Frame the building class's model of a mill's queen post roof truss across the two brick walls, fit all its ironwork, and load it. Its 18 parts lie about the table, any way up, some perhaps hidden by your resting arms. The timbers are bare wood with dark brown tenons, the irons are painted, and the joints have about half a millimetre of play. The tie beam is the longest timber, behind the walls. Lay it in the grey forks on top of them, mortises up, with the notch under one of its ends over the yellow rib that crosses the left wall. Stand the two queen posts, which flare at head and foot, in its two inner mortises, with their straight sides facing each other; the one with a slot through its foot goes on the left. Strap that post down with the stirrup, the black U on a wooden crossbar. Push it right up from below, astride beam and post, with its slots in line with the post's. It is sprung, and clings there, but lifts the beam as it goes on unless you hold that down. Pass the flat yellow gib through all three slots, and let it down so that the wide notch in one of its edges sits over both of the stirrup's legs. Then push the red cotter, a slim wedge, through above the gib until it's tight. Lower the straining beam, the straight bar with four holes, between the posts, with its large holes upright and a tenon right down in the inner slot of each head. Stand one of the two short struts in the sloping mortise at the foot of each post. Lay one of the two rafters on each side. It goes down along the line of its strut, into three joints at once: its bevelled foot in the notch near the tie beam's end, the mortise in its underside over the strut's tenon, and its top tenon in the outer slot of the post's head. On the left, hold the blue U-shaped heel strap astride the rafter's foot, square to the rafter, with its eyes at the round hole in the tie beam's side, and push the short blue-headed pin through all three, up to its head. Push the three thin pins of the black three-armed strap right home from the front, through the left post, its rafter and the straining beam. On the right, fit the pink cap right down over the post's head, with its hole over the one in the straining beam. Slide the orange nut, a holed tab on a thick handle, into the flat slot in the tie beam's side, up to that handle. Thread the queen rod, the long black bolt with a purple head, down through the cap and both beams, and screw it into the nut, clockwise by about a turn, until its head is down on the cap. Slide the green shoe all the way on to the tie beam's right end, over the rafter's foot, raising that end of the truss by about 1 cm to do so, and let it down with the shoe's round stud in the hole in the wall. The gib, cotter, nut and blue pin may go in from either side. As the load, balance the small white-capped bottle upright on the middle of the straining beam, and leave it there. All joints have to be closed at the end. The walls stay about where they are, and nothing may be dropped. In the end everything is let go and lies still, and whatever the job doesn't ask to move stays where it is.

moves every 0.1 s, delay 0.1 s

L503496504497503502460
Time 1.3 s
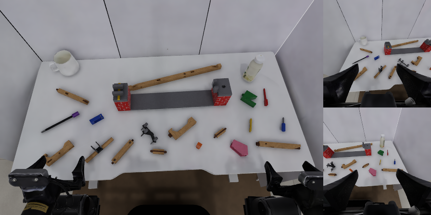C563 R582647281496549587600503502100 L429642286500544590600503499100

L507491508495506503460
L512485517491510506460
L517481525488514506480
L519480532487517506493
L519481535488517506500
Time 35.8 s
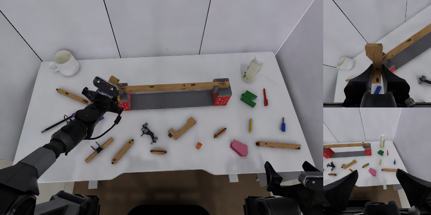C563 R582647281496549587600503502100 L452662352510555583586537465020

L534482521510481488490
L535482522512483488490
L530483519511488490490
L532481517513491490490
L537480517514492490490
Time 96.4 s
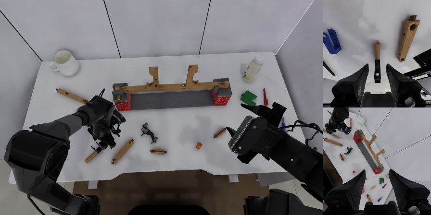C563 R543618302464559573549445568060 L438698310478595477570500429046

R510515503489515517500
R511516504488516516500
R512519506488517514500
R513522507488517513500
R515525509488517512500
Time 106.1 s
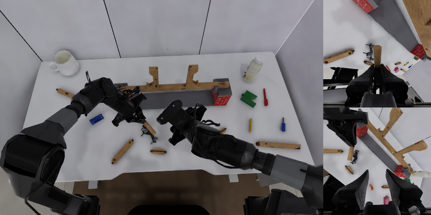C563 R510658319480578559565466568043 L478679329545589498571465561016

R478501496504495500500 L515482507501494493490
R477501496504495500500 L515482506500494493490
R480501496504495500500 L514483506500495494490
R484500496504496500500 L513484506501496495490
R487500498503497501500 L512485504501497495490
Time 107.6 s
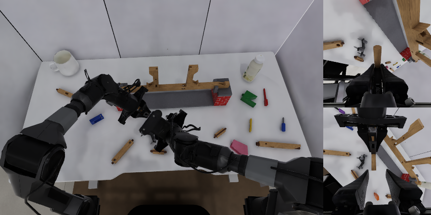C563 R497663317475576560557462572043 L483674332552585502558463573016

R498496500 L506490502502500498490
R499497500 L504493501
L502496501
hold
hold
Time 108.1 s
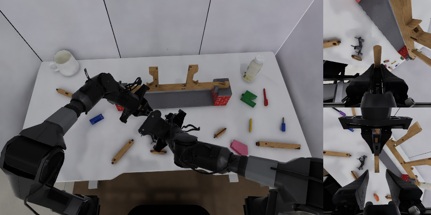C563 R496663317474575561557461572043 L485672333554584504557460572016

hold
hold
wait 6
R498506505500500499487
R497511510500500499487
R496513511500500499494
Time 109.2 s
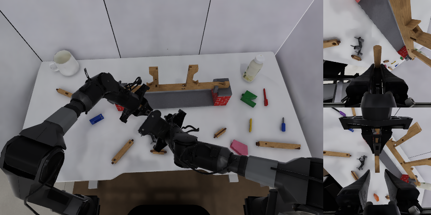C563 R496663317474575561557461572034 L485671333554584504557460572016

R497515512
R497514511
R498511509
R498510508
R498509508
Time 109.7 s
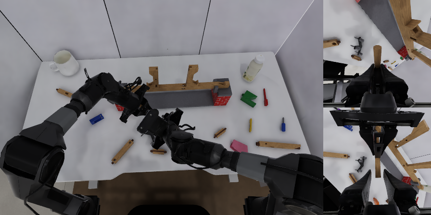C563 R495667320474575561556461573031 L485671333554584504557460572016

R498510509
R499509507
R500509507
R500508506
R500507505
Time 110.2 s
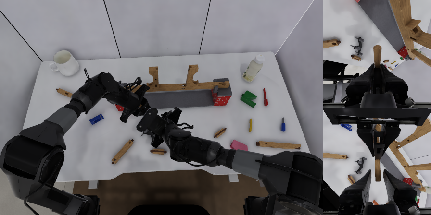C563 R494669322474575561556461573031 L485671333554584504557460572016

R500506504
R501505504
R501504503
R501504503
R501505503
R501504503
R501502502
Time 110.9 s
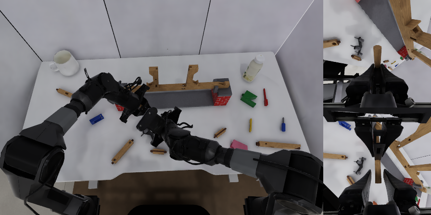C563 R494670323474575561557461572031 L485671333554584504557460572016

hold
hold
R499500500500500500470
R500500500500500500470
R500500500500500500485
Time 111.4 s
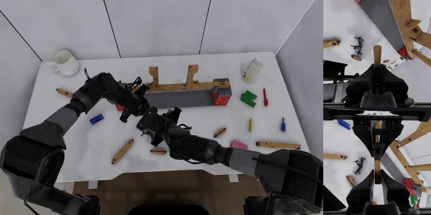C563 R494670323475575561557461572015 L485671333554584504557460572016

R500500500500500500486
R500501500500500500486
R500500500500500500486
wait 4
L500501500500500500514
L499501500499501500512
L499501500499501500509
hold
L495496499
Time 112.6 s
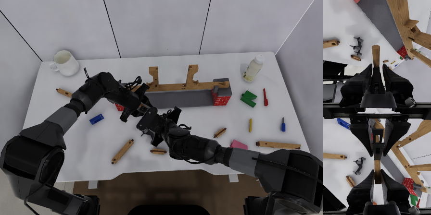C563 R494671323475575561557461572015 L485671333554584505557460572027

L490490499
L488485498
L485481499
L476481507506501503500
L468482515511501505500
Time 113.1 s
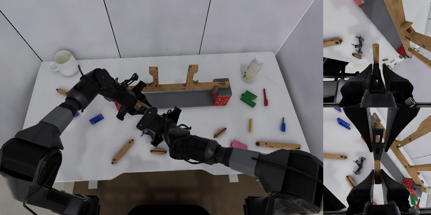C563 R494671323475575561557461572015 L483667333555583504557460572027

L465485518513502506500
L467487524516504505472
L469488529518505503472
L478492522515504502487
L486496525516504499500
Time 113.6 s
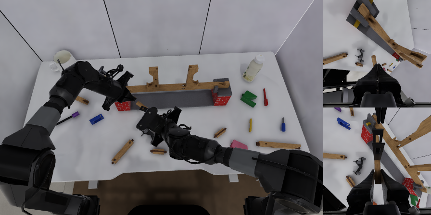C563 R494671323475575561557461572015 L471661342552584517561450562000

L492499533518504496500
R499501500499503502490 L495507540520504495500
R498502500498506504490 L497516543520502495500
R498502500498506504490 L498517533515501497500
R498504501496511507490 L500524527512500499500
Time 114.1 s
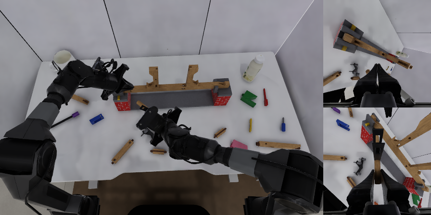C563 R494671324475575561560463571015 L470662356558574533560433545000

R498506502495515509490 L502531524509499500500
R499505501496512507490 L501525517506499500500
R500506502496514508490 L501524511503499501500
R501507502495516509490 L503522507
R503509504495520510490 L502519505
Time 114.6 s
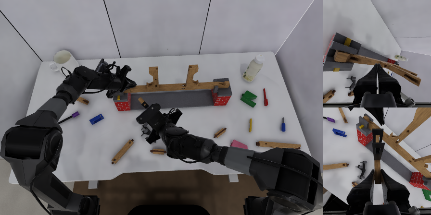C563 R492672324475575561575475561015 L470670363559570540558429539000

R505510505495522510490 L502515502
R508512505495522509490 L500511500
R510512505495522509490 L500510500
R515513505495523508490 L499511499
R519514506495524507490 L499512498499500502500
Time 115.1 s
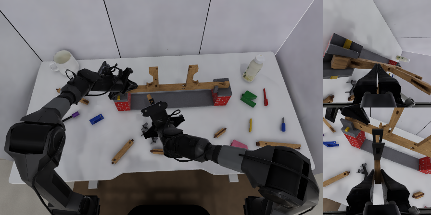C563 R494676326482577562592491538015 L471675364559570541558428538000

R525517506496525505490 L499512497
R529519505495525503490 L498512497
R530524507496525502490 L498510498
R529528509497525501490 L498509498
R512532511500517501490 L498509498
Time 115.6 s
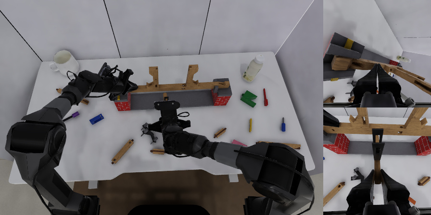C563 R502682330495579561600502506015 L471676364559570541559429538000

R495533514502508500490 L498509498
R483531516503502500490 L498509498
R475527519504497500490 L498509498
R472524522503494500490 L498509498
R473522522503493500490 L498508498
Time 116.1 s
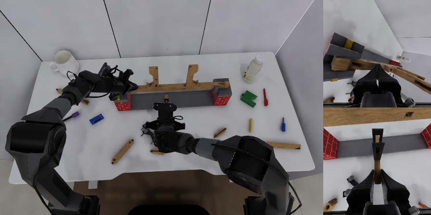C563 R498695336499577563600503498015 L471676364559570541559428538000

R482514515502495500490 L498508498
R488509517502496499490 L498508498
R492506520501497499490 L498508498
R493506522501497499490 L499508498
R495506519501498498490 L498508498
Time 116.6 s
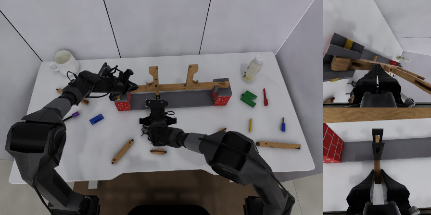C563 R490700344494576565600505504015 L471676364559570541559428538000

R497505513 L499508498
R498503510 L498508498
R500502509 L498508498
R501502509 L498508498
R502503508 L498508498
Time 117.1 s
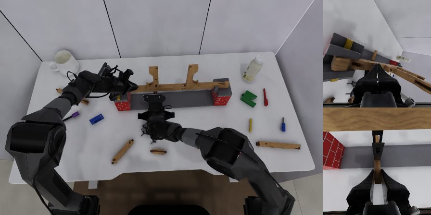C563 R489702350493575566600504506015 L471676364559570541559428538000

R502503508499500499490 L498508498
R502503507 L498508498
R501502504 L498508498
R501502501 L499508498
R501502499 L498508498
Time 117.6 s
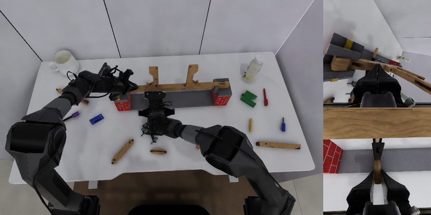C563 R489702353494575566600503506015 L471676364559570541559428538000

R501502499 L498508498
R501502499 L498508498
R501502499 L499508498
R501502499 L499508498
L498508498
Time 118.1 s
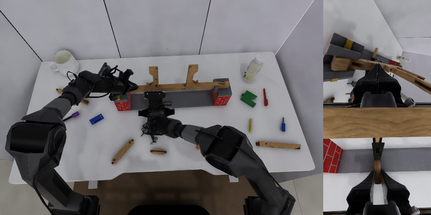C563 R489702353494575565600503506015 L471676364559570541559428538000

L498508498
L498508498
L498508498
L498508498
L498508498
L498508498
L498508498
R503498500499500498490 L498508498
R505495499497500497490 L498508498
R504494500497500497490 L499508498
R503494500 L498508498
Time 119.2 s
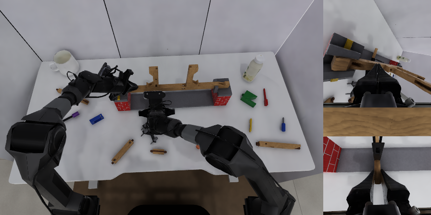C563 R490702352495577564600501506015 L471676364559570541559428538000

R501492501 L498507498
R500491501 L499508498
R500490501 L499508498
R500489501 L498507498
R500489501 L498508498
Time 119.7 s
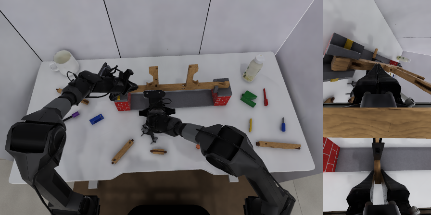C563 R490702352497578562600499506015 L471676364559570541559428538000

R500489501 L498508498
R500487501 L498508498
R500486501 L498508498
R500486501 L498508498
R500486501 L499508498
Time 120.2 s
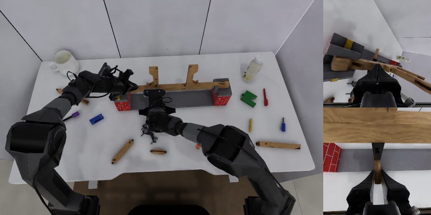C563 R490699352497578562600499506015 L471676364559570541559428538000

R500486501 L499508498
R500487501 L498507498
R500486501 L498508498
R500485501 L498508498
R500487501 L498508498
